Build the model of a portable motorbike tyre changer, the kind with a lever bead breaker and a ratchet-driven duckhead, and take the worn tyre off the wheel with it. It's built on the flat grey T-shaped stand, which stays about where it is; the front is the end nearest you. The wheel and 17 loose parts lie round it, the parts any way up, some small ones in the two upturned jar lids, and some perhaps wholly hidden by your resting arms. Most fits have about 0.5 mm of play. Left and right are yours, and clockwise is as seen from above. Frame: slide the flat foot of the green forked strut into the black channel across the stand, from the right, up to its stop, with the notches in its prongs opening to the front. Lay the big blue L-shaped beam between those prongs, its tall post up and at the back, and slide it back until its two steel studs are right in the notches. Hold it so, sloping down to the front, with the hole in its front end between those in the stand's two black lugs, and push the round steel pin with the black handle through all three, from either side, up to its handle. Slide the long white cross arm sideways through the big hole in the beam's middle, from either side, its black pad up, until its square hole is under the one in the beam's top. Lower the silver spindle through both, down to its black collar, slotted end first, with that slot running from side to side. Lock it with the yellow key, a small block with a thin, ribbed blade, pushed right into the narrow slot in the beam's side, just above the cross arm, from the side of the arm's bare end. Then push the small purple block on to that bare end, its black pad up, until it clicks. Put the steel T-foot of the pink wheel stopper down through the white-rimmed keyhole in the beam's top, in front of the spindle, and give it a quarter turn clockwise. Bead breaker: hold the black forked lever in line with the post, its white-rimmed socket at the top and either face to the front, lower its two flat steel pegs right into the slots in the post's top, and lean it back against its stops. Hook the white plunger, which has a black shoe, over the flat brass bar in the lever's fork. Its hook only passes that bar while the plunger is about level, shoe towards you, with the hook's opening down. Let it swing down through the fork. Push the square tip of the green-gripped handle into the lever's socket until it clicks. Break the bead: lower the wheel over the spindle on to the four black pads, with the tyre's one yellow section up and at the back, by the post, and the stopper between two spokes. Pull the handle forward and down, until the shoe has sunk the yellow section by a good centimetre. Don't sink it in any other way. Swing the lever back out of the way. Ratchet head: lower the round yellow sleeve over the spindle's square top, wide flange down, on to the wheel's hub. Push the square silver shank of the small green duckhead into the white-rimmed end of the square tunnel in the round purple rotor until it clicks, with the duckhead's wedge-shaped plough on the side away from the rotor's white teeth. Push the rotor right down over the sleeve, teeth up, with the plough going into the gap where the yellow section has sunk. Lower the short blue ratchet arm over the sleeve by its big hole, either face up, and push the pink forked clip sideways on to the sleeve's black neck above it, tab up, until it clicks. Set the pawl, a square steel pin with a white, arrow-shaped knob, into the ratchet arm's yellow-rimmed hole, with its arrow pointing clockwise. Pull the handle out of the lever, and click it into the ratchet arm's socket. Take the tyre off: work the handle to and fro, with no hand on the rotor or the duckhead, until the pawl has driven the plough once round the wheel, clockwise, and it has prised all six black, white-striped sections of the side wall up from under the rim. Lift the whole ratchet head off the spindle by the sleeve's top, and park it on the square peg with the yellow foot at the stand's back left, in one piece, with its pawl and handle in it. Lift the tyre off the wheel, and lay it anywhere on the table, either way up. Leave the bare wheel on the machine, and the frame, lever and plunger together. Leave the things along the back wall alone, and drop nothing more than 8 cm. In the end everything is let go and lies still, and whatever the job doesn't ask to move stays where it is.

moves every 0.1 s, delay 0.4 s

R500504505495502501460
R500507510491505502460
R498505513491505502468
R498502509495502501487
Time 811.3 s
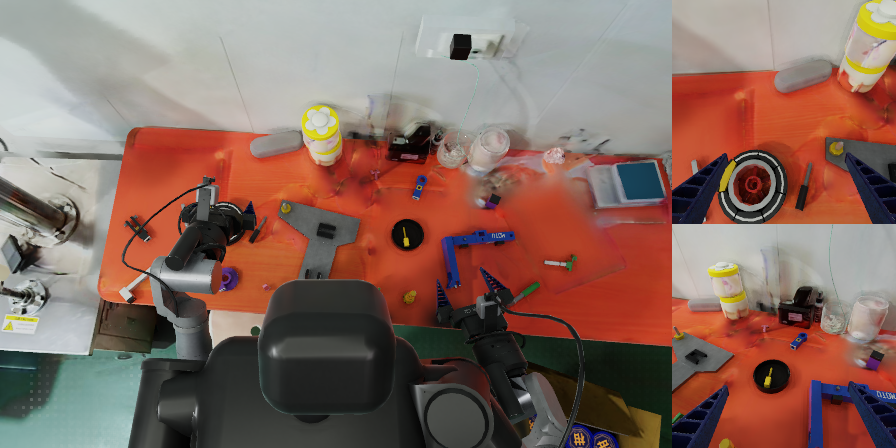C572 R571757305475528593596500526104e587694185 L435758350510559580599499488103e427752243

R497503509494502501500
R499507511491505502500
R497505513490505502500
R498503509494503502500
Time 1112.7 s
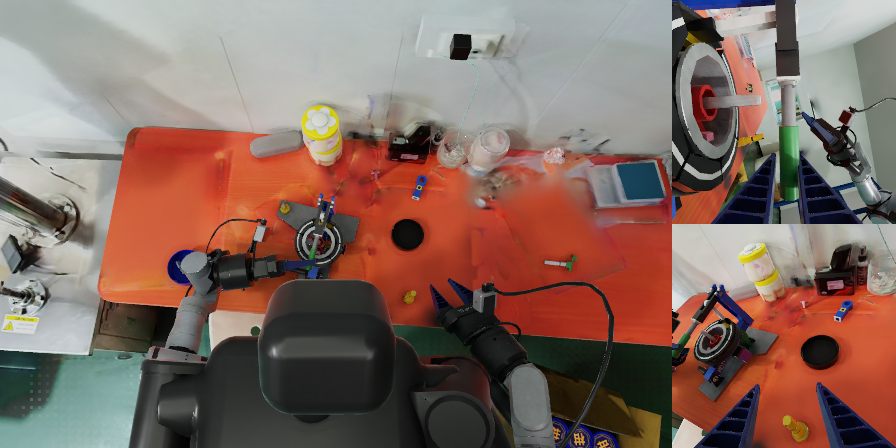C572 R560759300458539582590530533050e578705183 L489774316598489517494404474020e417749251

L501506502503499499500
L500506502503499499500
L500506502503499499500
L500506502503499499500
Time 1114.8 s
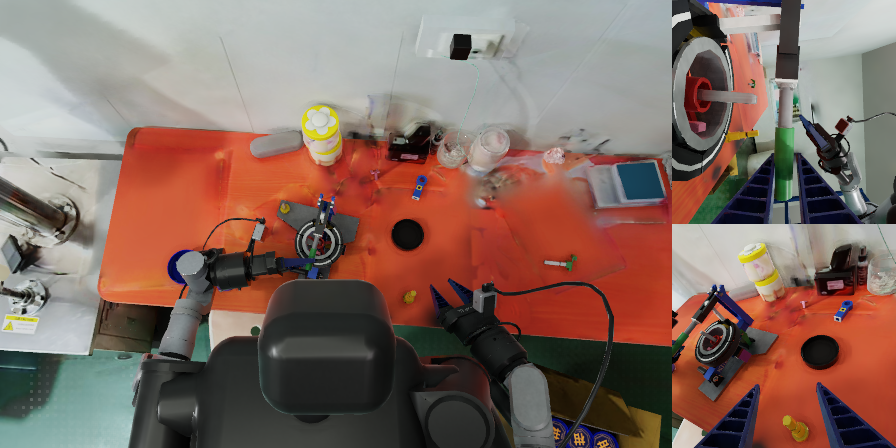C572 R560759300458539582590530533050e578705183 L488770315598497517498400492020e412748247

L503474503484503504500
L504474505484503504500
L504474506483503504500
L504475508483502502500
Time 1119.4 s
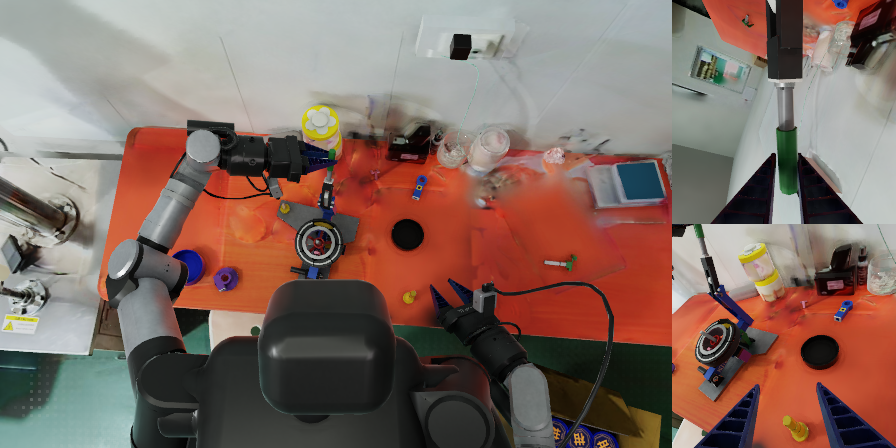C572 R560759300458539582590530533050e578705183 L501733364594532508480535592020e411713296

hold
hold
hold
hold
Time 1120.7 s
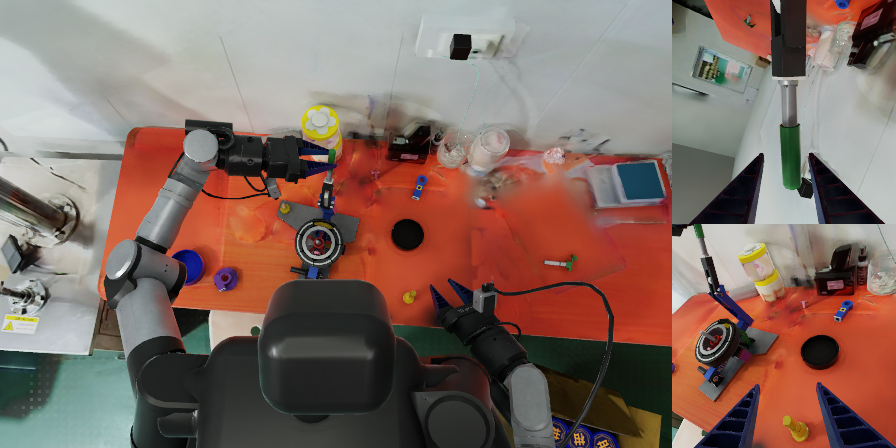C572 R560759300458539582590530533050e578705183 L498732363594532507481535592045e409713295

L481512482516502511500
L481512482516503511500
L482512482516503511500
L481511483516503511500
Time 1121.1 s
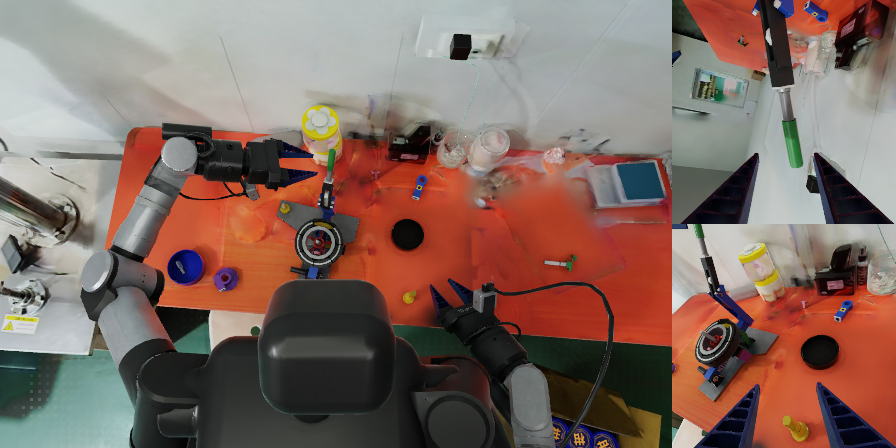C572 R560759300458539582590530533050e578705183 L488733359591540511480519596049e399711290

L481512483516503511500
L481512483516503511500
L481512482515503511500
L481512483515502510500
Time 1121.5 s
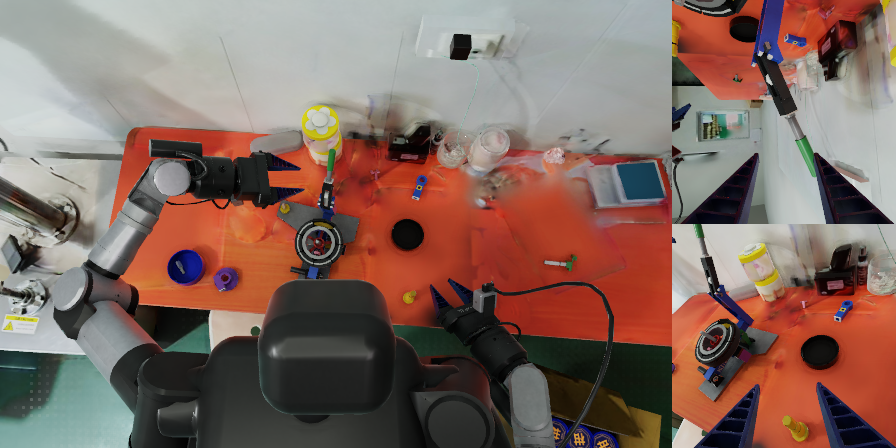C572 R560759300458539582590530533050e578705183 L480738352584551519483493598049e389709282

L482512483516503510500
L482512481515503511500
L481510482515503511500
L482510482515504511500
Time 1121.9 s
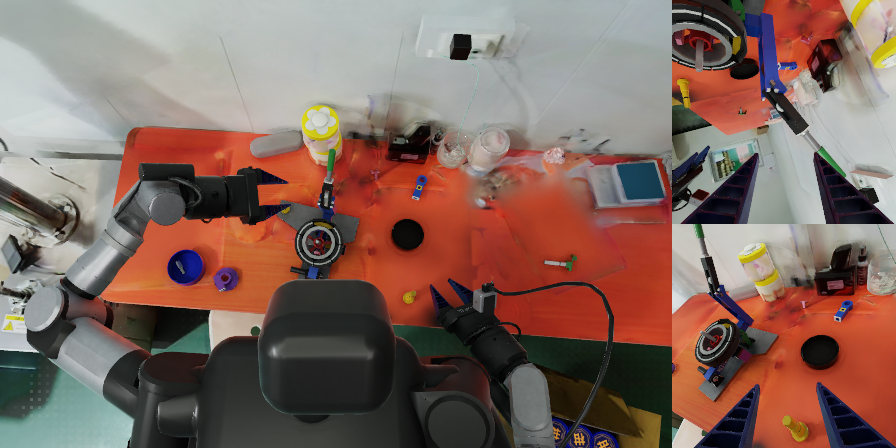C572 R560759300458539582590530533050e578705183 L472742346576559528490468594049e380706272

L482511482515504511500
L482510482515504511500
L483509482515504512500
L484509482515504512500
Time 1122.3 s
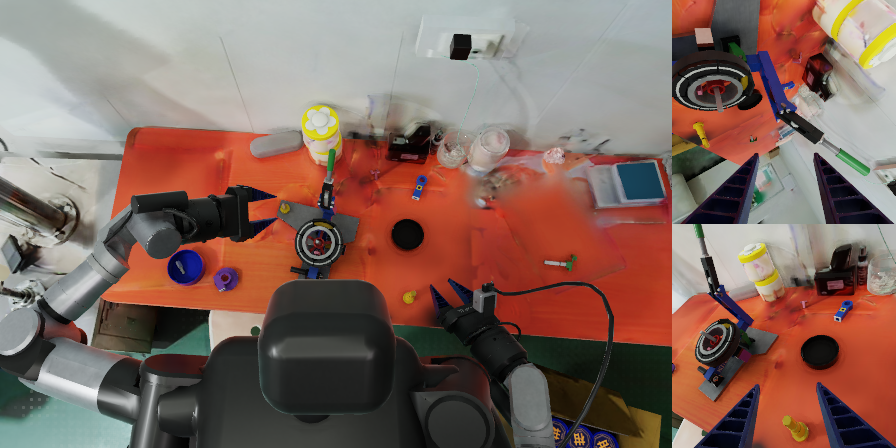C572 R560759300458539582590530533050e578705183 L464747340568562539500446584049e374700261

L484508481514505511500e494484476
L484508481513505511500
L484507482514505512500
L484507482513505512500
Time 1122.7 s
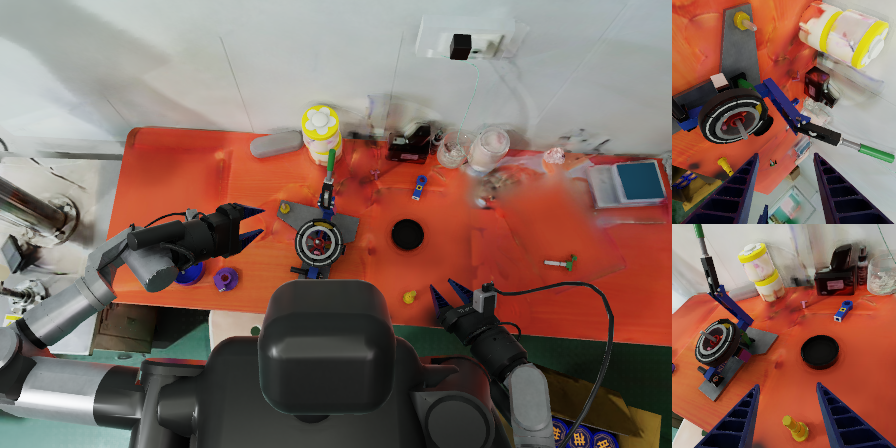C572 R560759300458539582590530533050e578705183 L457750333559563551516430569049e369692251

L484506482513505511500
L485505483513505511500
L485505483512505512500
L485504484513506512500
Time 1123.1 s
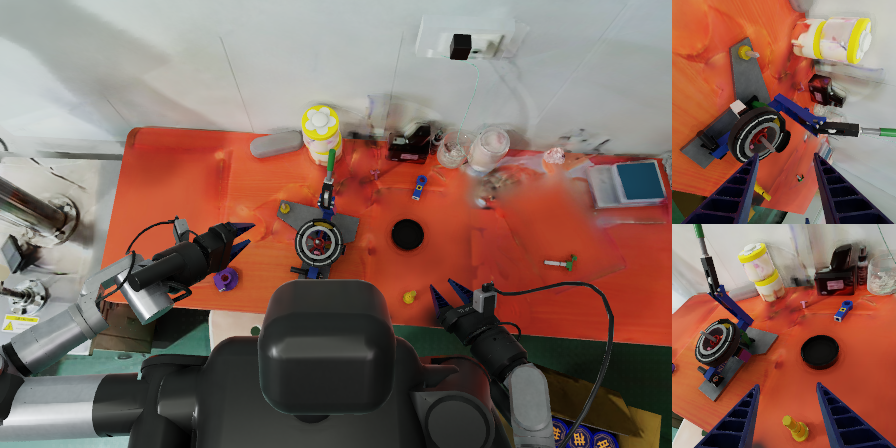C572 R560759300458539582590530533050e578705183 L450753327552561560534421551049e368688241

L485504484513506512500
L485505483512506512500
L485503483512506512500
L485503484512505512500
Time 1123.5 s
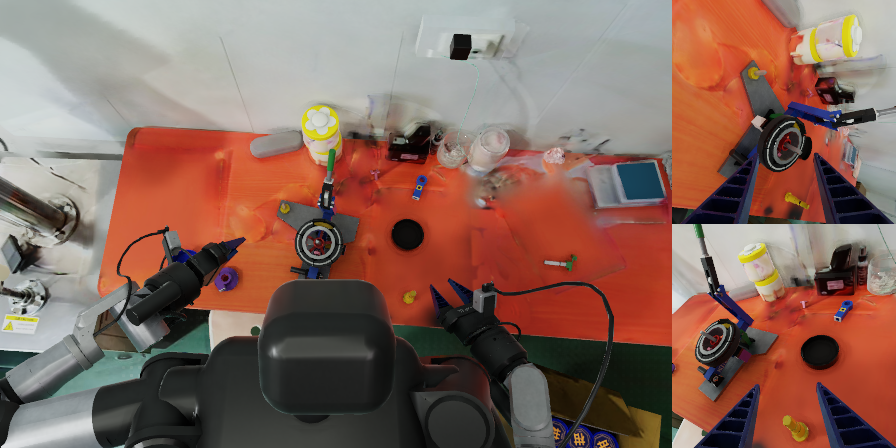C572 R560759300458539582590530533050e578705183 L444755320547557567552420531049e369688228

L485503484512505512500
L485503484512506513500
L484504485512506513500
L484504485512505512500
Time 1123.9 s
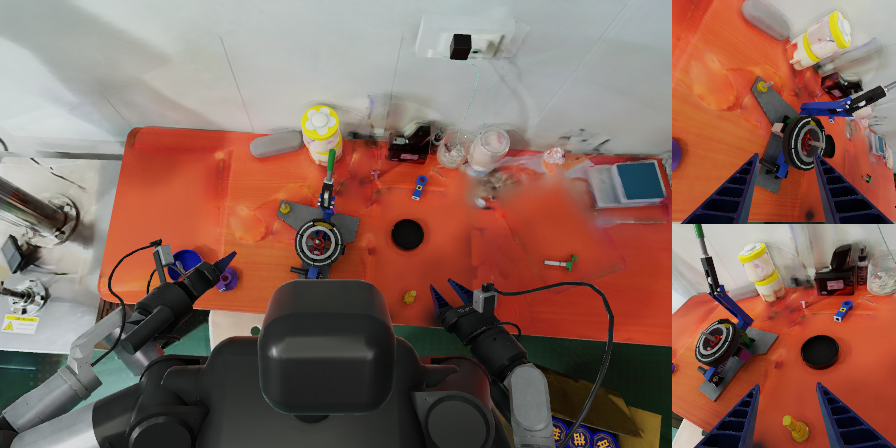C572 R560759300458539582590530533050e578705183 L438756314543552574568428511049e372688215

L484505485511505511500
L487505487509504510500
L489504490507503508500
L494502494504501504500
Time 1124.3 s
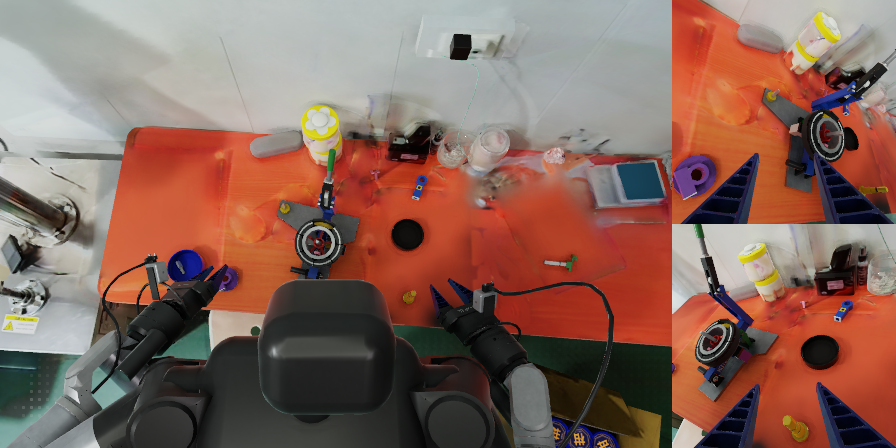C572 R560759300458539582590530533050e578705183 L432757308541545579581442491049e378687203

L494502495503501504500
L495502495504502504500
L494502495504502504500
L495502495503502504500
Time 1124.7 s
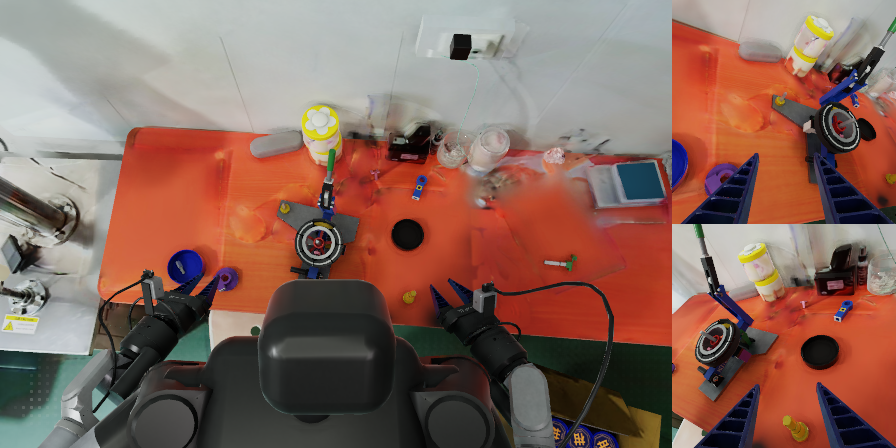C572 R560759300458539582590530533050e578705183 L428758304541540582587454479049e383688195

L495502495503502504500
L494502495503501504500
L495502495503501503500
L497501497
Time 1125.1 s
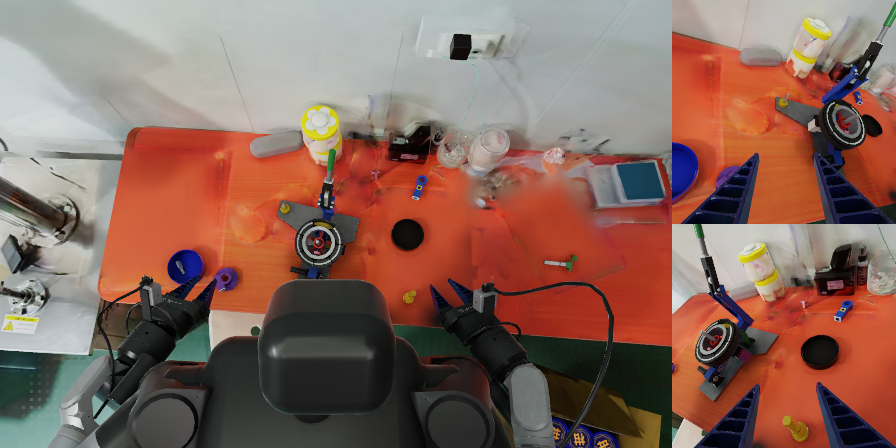C572 R560759300458539582590530533050e578705183 L426758302541538583588461475049e386689192

L498501499
hold
hold
R502497505501504506486
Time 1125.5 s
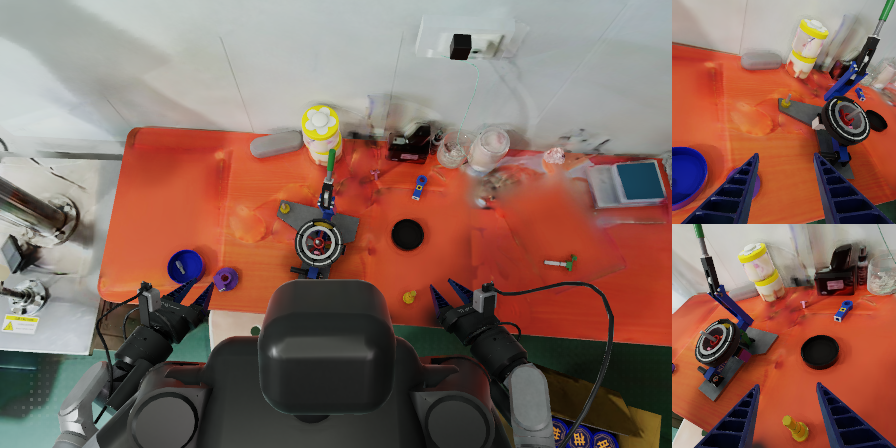C572 R560759300458539582590530533050e578705183 L425758300541536584589466471049e388689191

R505494510503509513486
R504496508502506509492
R503496507502506509500
R504494510503509513500
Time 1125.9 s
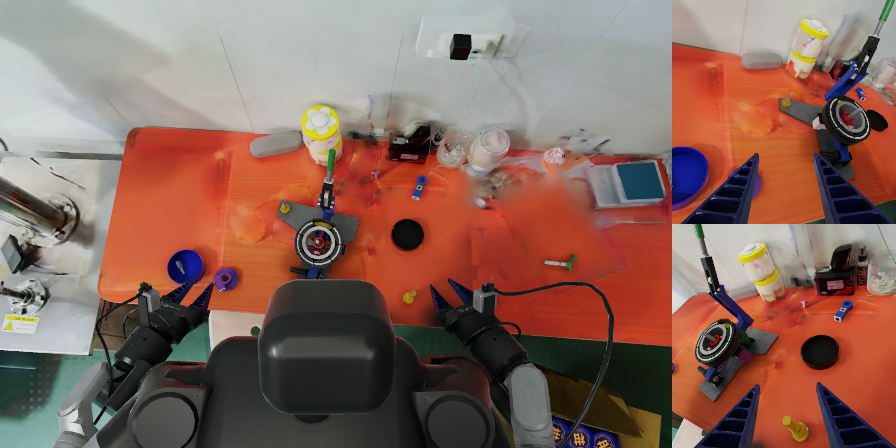C572 R560759300458538582590531532047e577705183 L424758300541536584589466471049e388689190

R503497508502506509500
R504497508502506510500
R506495511502510514500
R506497511501512516500
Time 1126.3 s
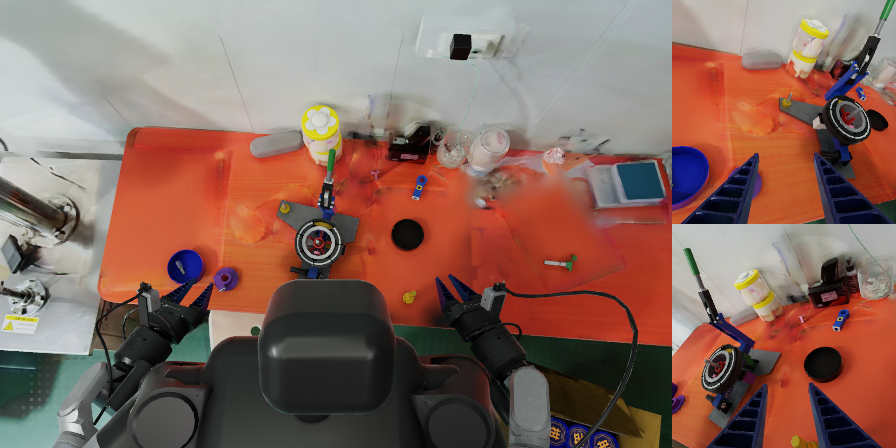C572 R562756304462529588587544523037e574710183 L424758300541536584589466471049e388689190

R506497511501511516500
R507500510499511516500
R508502509498511515500
R507503508497511515500
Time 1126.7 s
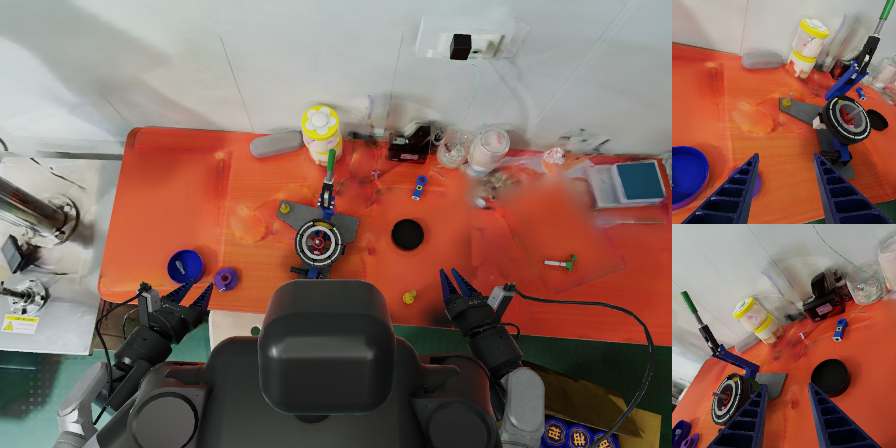C572 R564755308469521593580558514037e569714183 L424758300541536584589466471049e388689190

R507503508497511516500
R505505507496510515500
R505507506494509515500
R504509505493509515500
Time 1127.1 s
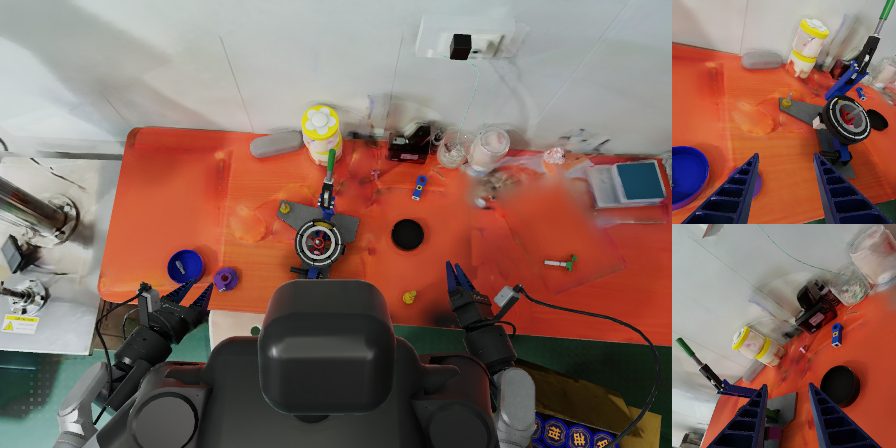C572 R568755311481517597566575499037e567717184 L424758300541536584589466471049e388689190

R503511503492509514500
R501513502491508514500
R500513501490507514500
R499514500490506514500
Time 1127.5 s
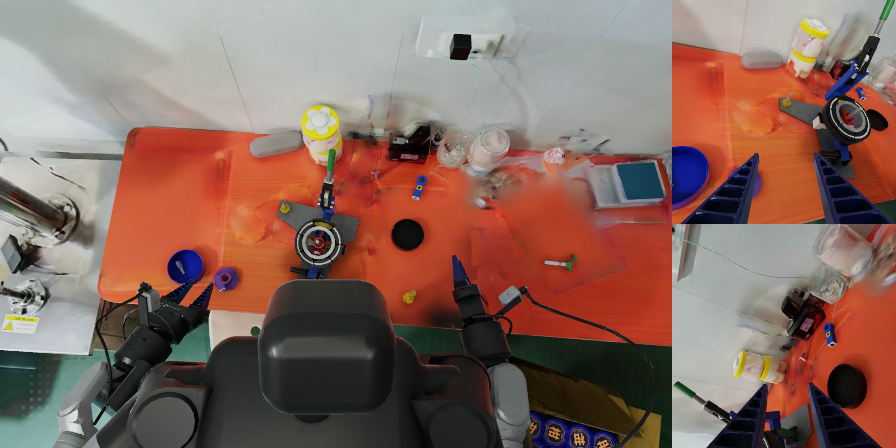C572 R572758314493522597546588484037e571715185 L424758300541536584589466471049e388689190

R498514500489506514500
R498509500493503508500
R495508500493502507500
R496513498490505511500
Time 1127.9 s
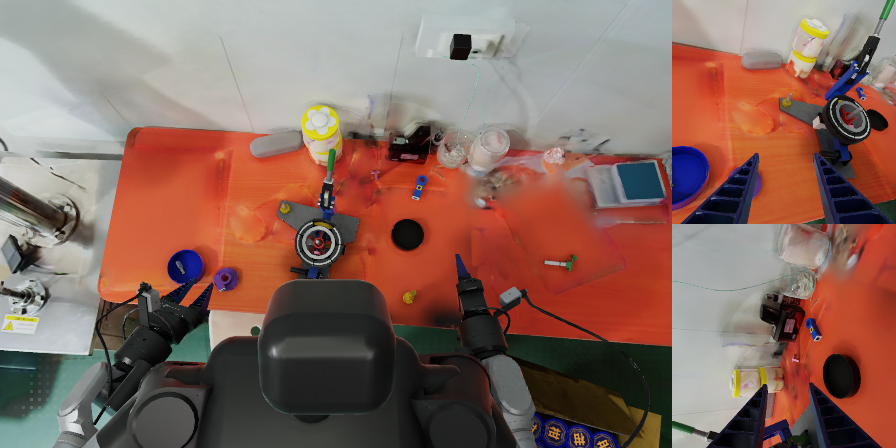C572 R573763315499534594523591467037e584709189 L424758300541536584589466471049e388689190

R496507500493503507500
R496507499493502507500
R495511497490503511500
R496508498492502507500
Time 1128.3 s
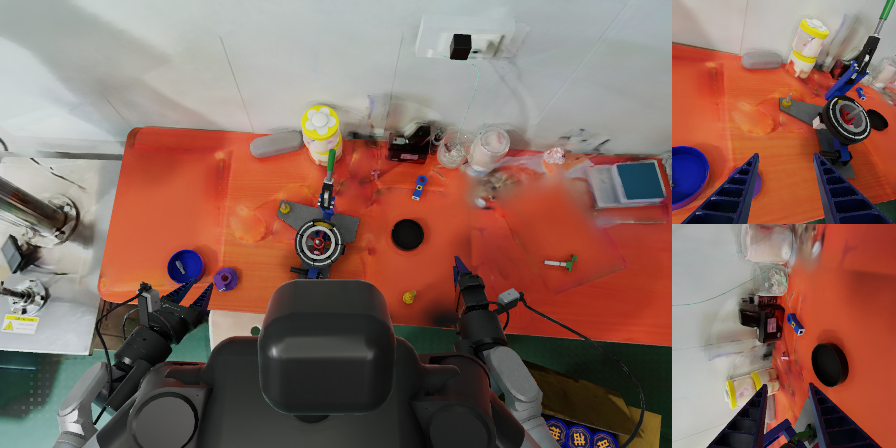C572 R573768314500546589507588454037e595703195 L424758300541536584589466471049e388689190

R495507498492501506500
R492510496490502510500
R494508497492501507500
R495507497491501506500
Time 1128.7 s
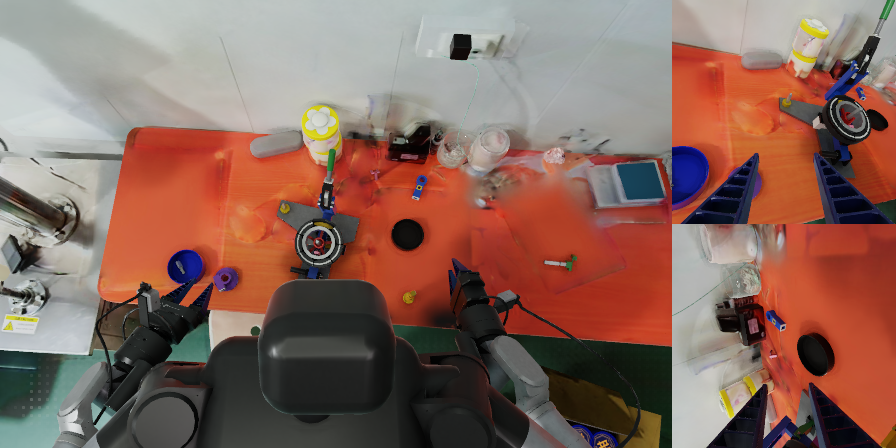C572 R572772313498557582493582443037e603698203 L424758300541536584589466471049e388689190

R493509495489501509500
R493506497492500507500
R495507496491500506500
R492508494488500509500
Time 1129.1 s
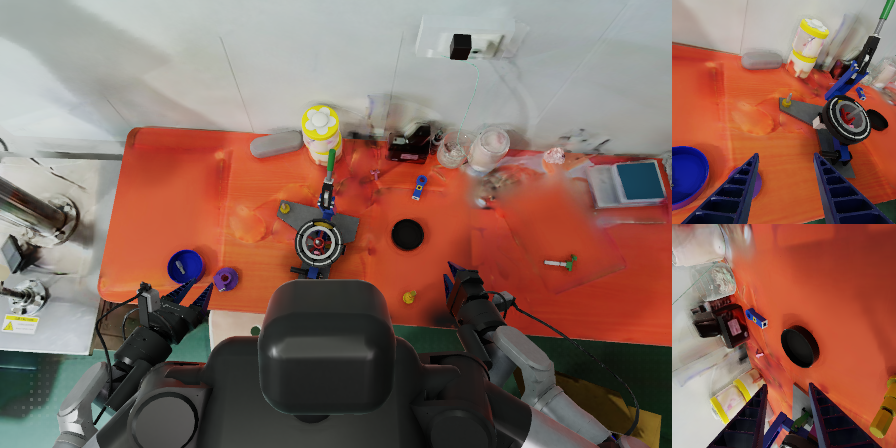C572 R570776311493567574483572433037e609693211 L424758300541536584589466471049e388689190

R494505495491500507500
R494504495492500506500
R492506493489499508500
R494505494491499506500
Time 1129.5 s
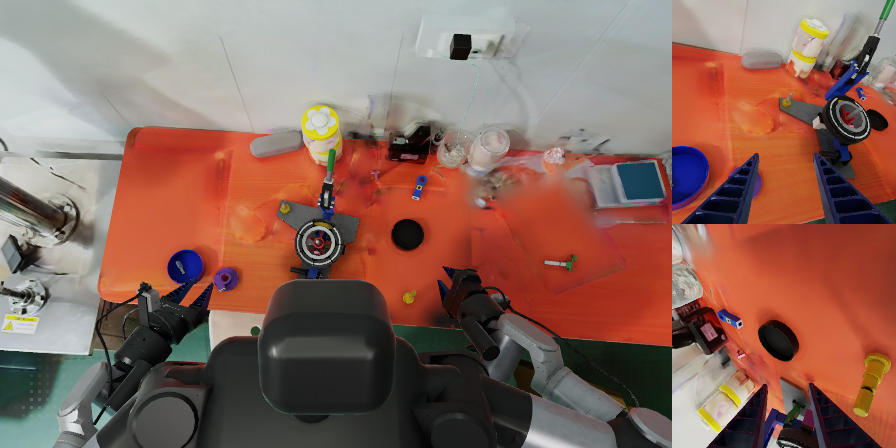C572 R567780308485577562474558423037e613686221 L424758300541536584589466471049e388689190

R495504494492499505500
R492503493491499506500
R494503494492498505500
R496502495493499504500
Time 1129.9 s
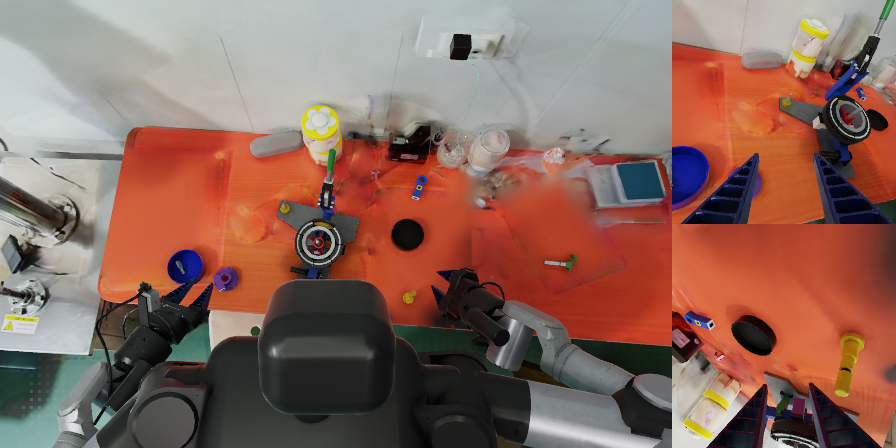C572 R563782306476583551468543415037e616678233 L424758300541536584589466471049e388689190

R497502495494499504500
R496501496495499504500
R497502496495499503500
R496501497495499503500
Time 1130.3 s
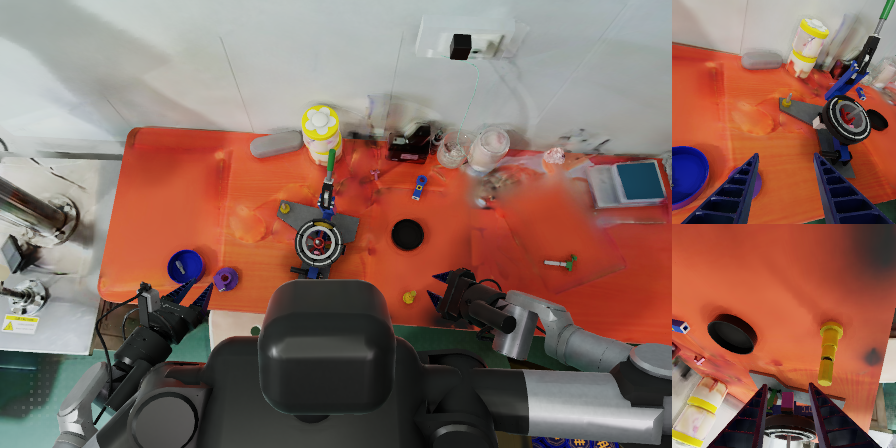C572 R560783303468586540466529411037e615672243 L424758300541536584589466471049e388689190

R497500498495499503500
R498500499496499503500
R499501499497499503500
R499501498497500503500
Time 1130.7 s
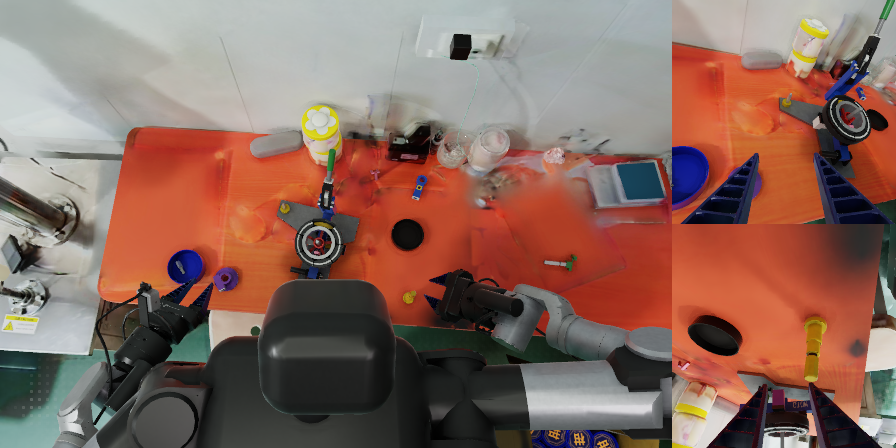C572 R558784300463587533466520408037e615670248 L424758300541536584589466471049e388689190

R498501498496500503500
R498501497496500503500
R497501498496500502500
R497501497496499502500
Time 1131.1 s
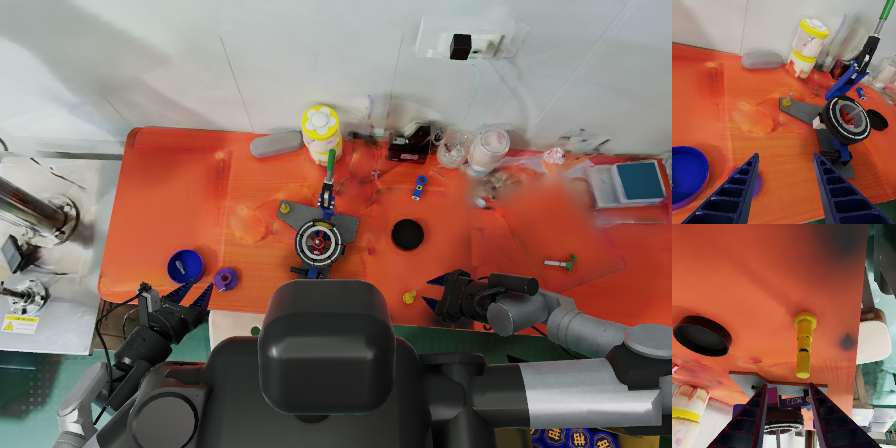C572 R557784299459587527466514407037e615670249 L424758300541536584589466471049e388689190

R497500499497499503500
R498501499497500503500
R497501497496500503500
R498500499
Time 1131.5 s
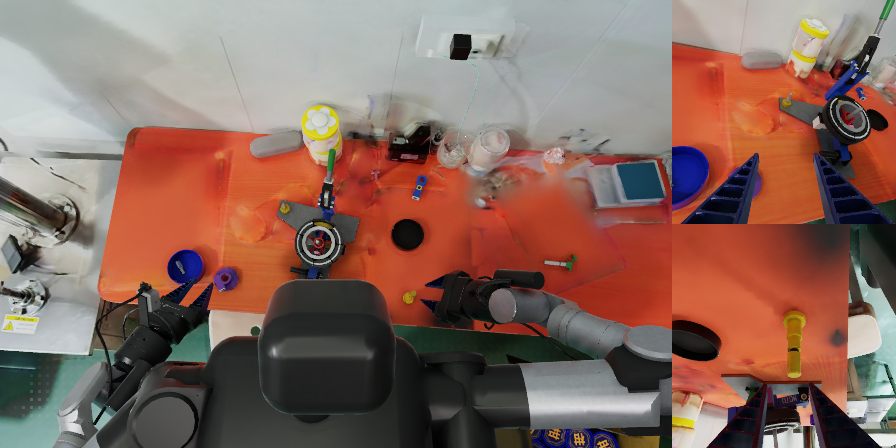C572 R556785297456587522466506406037e615672249 L424758300541536584589466471049e388689190

R501500501
hold
hold
hold
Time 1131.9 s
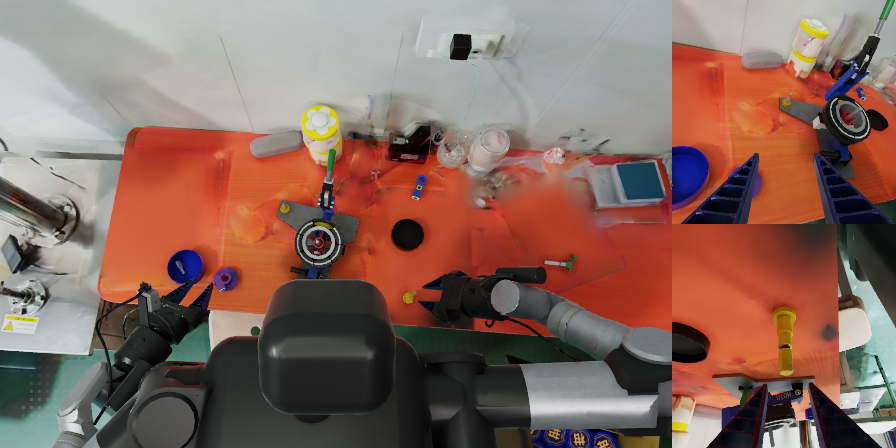C572 R554785296452586517467500406037e616674248 L424758300541536584589466471049e388689190

hold
R498504501500497500500
R496508501500495500500
R495509503501496500500
R496508502500496500500
R496507502500496500500
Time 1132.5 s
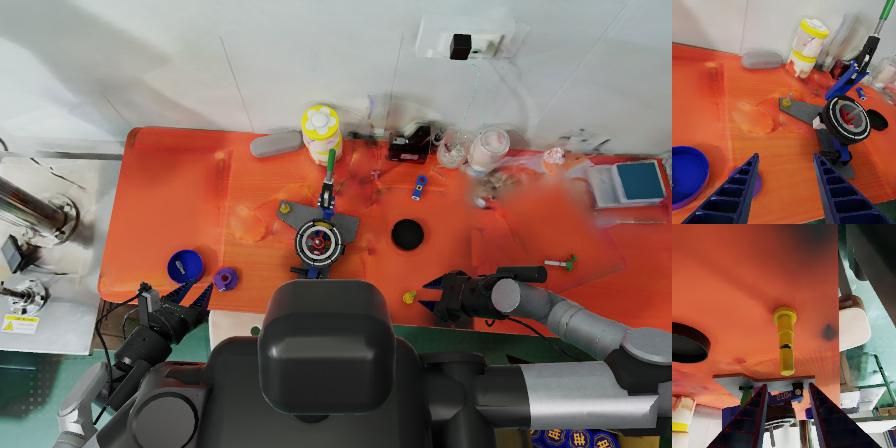C572 R554785296452586516468500405037e616676248 L424758300541536584589466471049e388689190

R497506503501497500500
R498504501
R498504501
R497504501500499500500
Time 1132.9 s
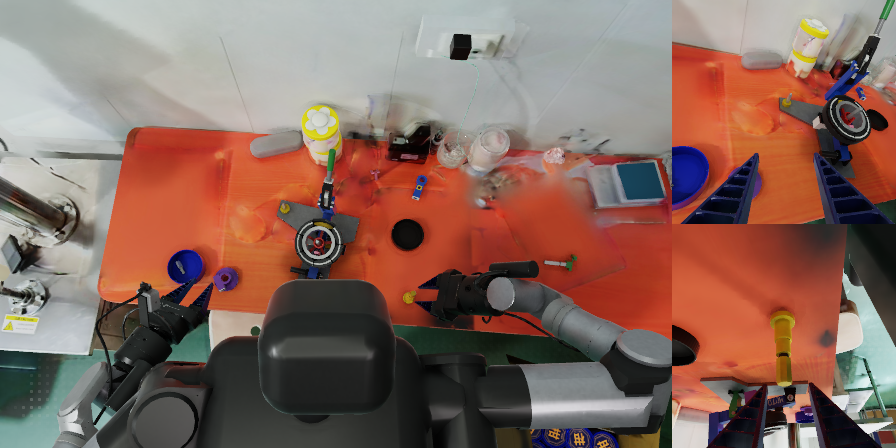C572 R553789297451586513474500403037e616681248 L424758300541536584589466471049e388689190

R497504501
R498504501
R498505501
R497505501
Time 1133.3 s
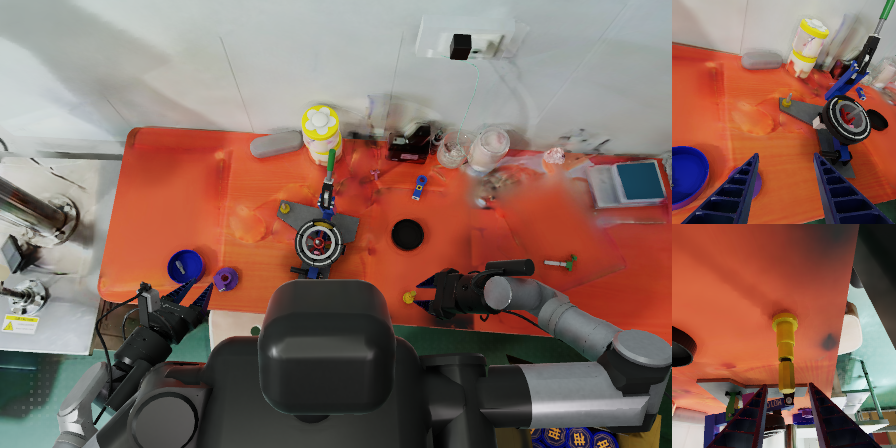C572 R552791297450586513476501403037e616685248 L424758300541536584589466471049e388689190

R497504501
R497504501
R498504501
R498504500
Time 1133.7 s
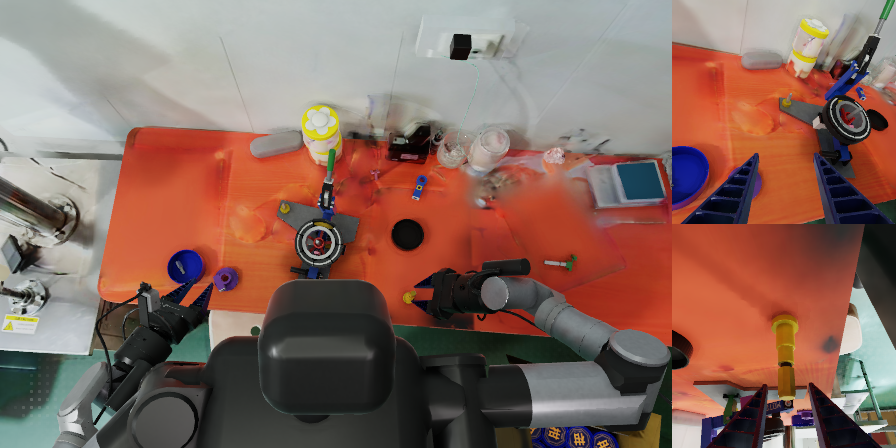C572 R551792298450586512477501403037e616687249 L424758300541536584589466471049e388689190

R498504500
R497504501
R498503501
hold
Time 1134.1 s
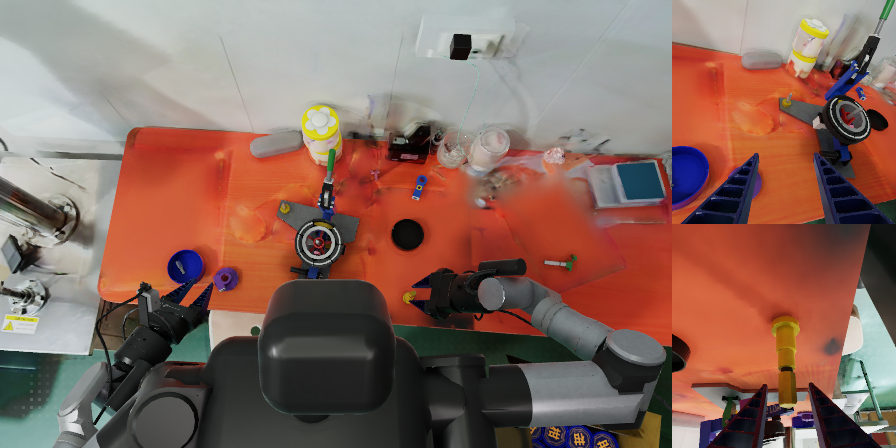C572 R550794298450586512477501403037e616689249 L424758300541536584589466471049e388689190

hold
hold
hold
R500500500500499500463
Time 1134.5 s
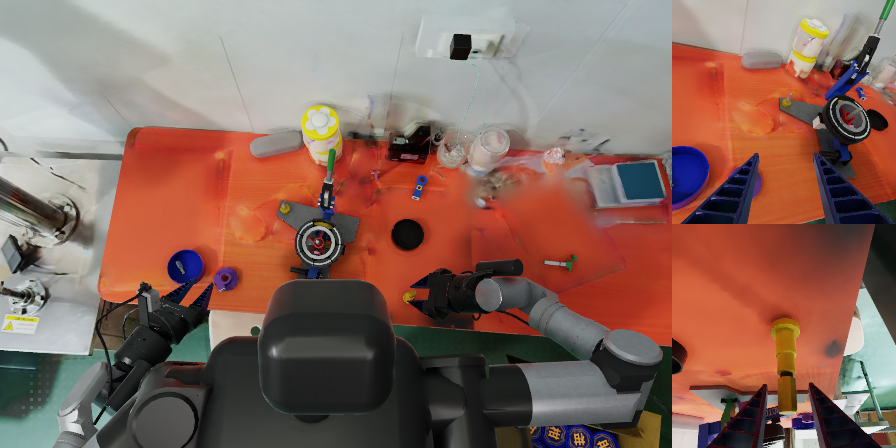C572 R549795298450586512477501403037e615691249 L424758300541536584589466471049e388689190

R500500500500499500463
R500500501500500500478
R500500501500500500487
R500500501500500500487
R500500500500500500487
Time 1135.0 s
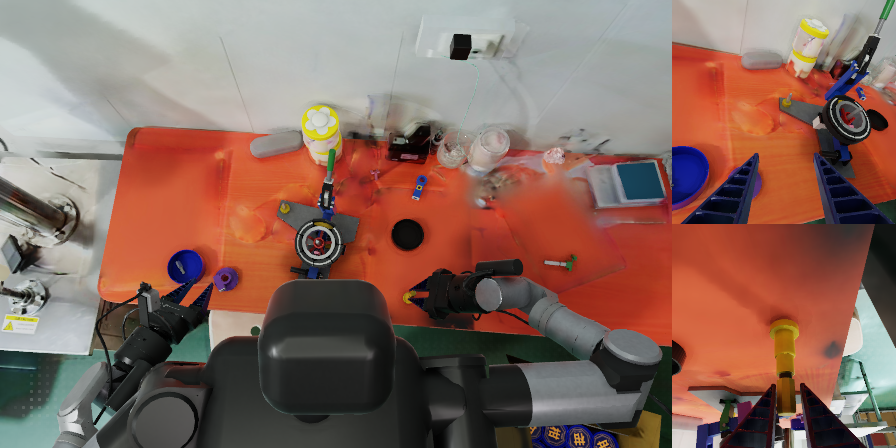C572 R549796298450586512477500403018e615691249 L424758300541536584589466471049e388689190

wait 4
R499486500
R498472501
R485466507503500499490
R472467512504500498490
R462466514506499499490
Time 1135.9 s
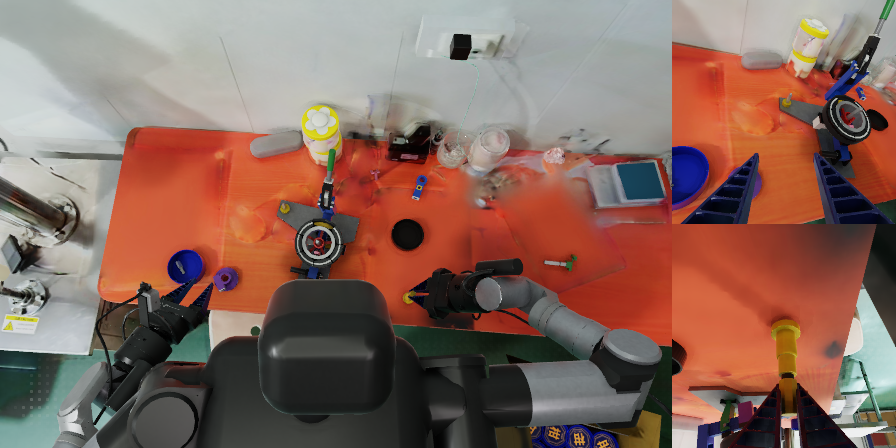C572 R549795298450586512477500403014e615690249 L424758300541536584589466471049e388689190

R462468515506499499490
R461468514506499499490
R461467517507499499490
R461466516507499499490
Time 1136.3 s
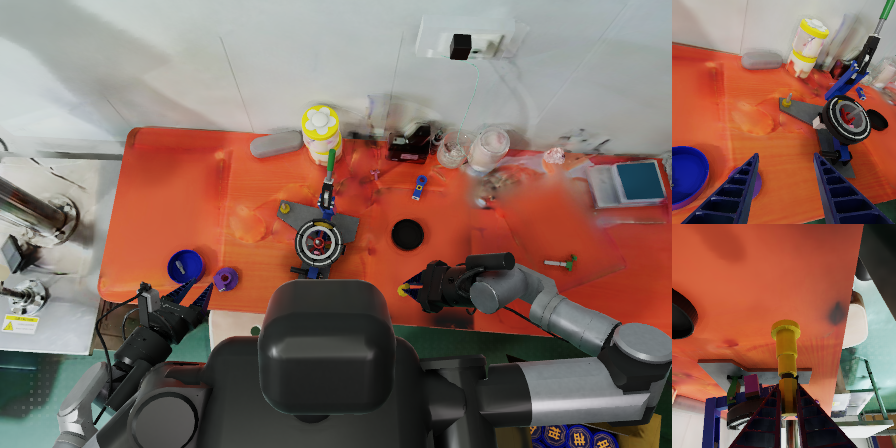C572 R542782302452587516475504403014e616683252 L424758300541536584589466471049e388689190

R461466516506499499490
R460466516506499500490
R461466518507499499490
R477480511505499499490
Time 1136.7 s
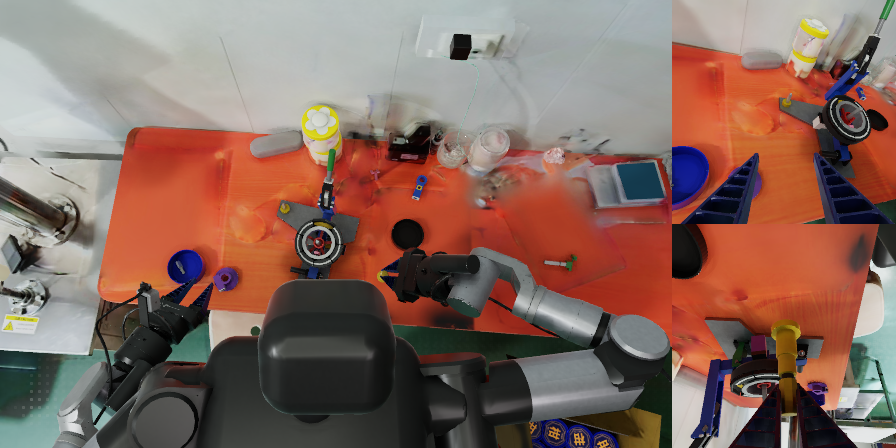C572 R527770308455586523475512404014e614687257 L424758300541536584589466471049e388689190

R491492503
hold
hold
hold
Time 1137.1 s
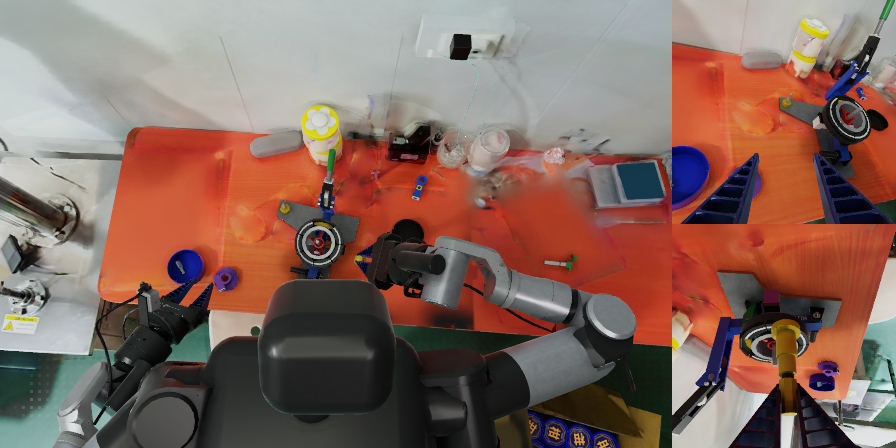C572 R512758314456585529475520405014e609697268 L424758300541536584589466471049e388689190

hold
R496500504500501501490e497504504
R483499513e487514517
R468497522500501502490e473522534
R454495525e461523544
R451495521e454518547
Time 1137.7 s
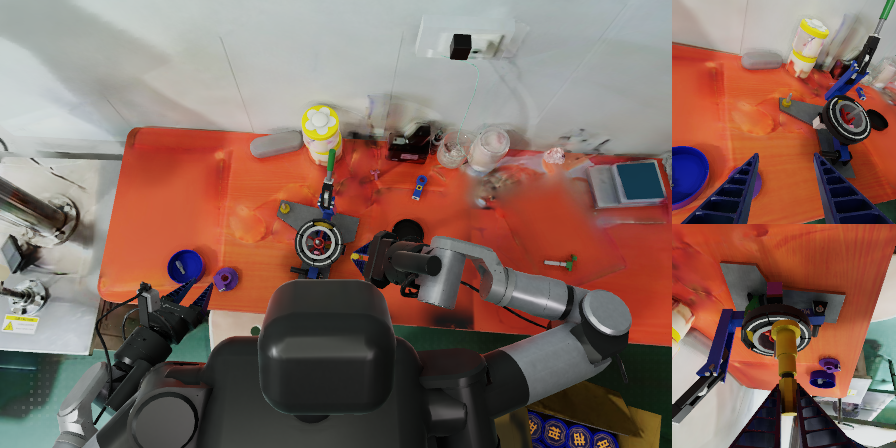C572 R511757314456585530476521405014e607699271 L424758300541536584589466471049e388689190

R454495513500499498490e454511541
R470497507e468504527
R488499503e487500511
R499501502
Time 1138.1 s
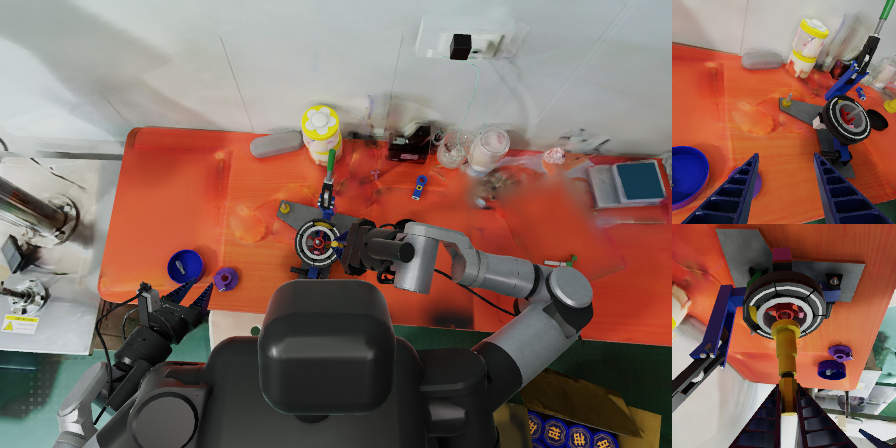C572 R497755322455584530474520406014e597707283 L424758300541536584589466471049e388689190

hold
hold
hold
hold
